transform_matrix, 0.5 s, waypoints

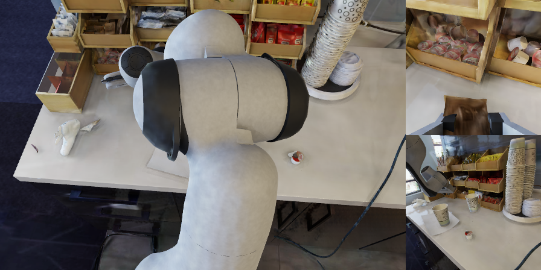R 590 257 82, 53 23 -82, 39 -92 -1, 28. Camera -6 4 804, 49 5 -87, 9 -100 0
matrix: 0.754 0.395 0.526 0.590 0.318 -0.919 0.234 0.257 0.575 -0.009 -0.818 0.082; gripper: 0.028

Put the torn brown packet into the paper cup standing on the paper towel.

matrix: 0.806 0.551 0.214 0.459 0.534 -0.834 0.138 0.087 0.254 0.003 -0.967 0.158; gripper: 0.017
